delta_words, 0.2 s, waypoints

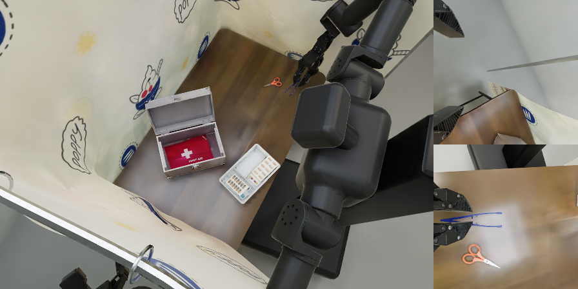R 367 1216 714, -24 92 -29, -77 0 64, 18. L -333 948 -72, -36 84 41, 78 3 62, 108. Camera 1292, 0 95 32, 100 0 0

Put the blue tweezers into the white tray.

R left 16 up 6 near 25 tipaway 0 close 18
